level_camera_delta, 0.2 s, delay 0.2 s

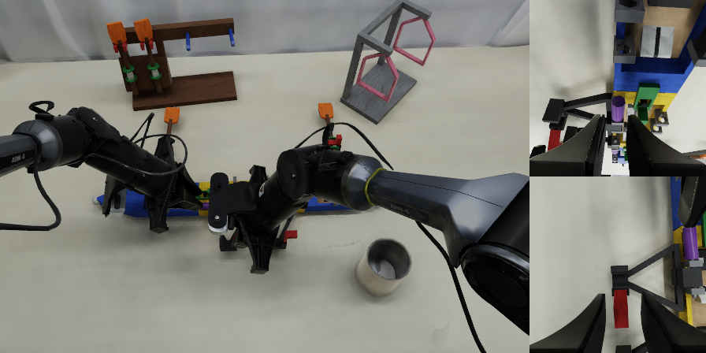R -29 636 281, -41 91 3, -3 -4 100, 28. L -111 640 345, 58 82 2, -5 0 100, 19. Camera 713, 1 85 52, 100 -2 0

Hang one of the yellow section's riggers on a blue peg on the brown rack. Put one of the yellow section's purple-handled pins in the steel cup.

R493500498501498501501 L500500500500500500499
